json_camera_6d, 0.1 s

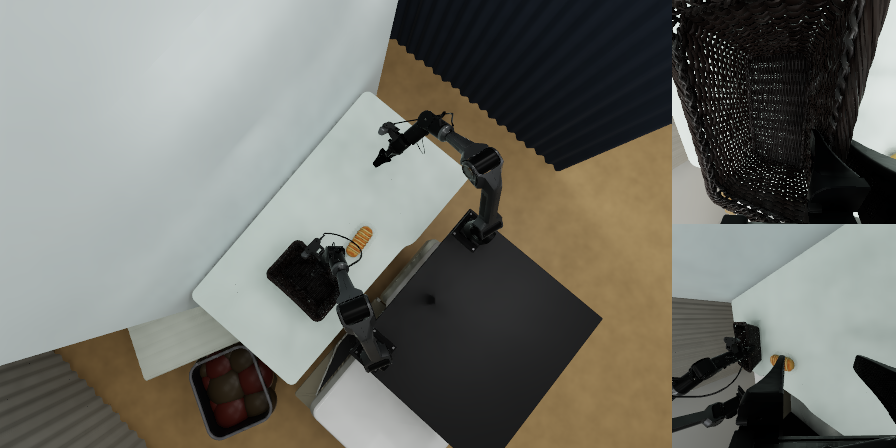R 175 -246 1254, -60 48 64, 50 -40 77, 90. L -60 164 1331, -27 25 93, 64 -67 37, 14. Camera 1414, 0 -13 -99
{"right": {"position": [0.175, -0.246, 1.254], "rotation": [-0.624, -0.781, -0.002, 0.500, -0.401, 0.768], "gripper": 0.090}, "left": {"position": [-0.060, 0.164, 1.331], "rotation": [-0.719, -0.695, -0.021, 0.640, -0.673, 0.371], "gripper": 0.014}}

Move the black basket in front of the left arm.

{"right": {"position": [0.175, -0.246, 1.254], "rotation": [-0.623, -0.782, -0.002, 0.501, -0.401, 0.767], "gripper": 0.090}, "left": {"position": [-0.059, 0.166, 1.331], "rotation": [-0.720, -0.694, -0.017, 0.639, -0.673, 0.372], "gripper": 0.052}}
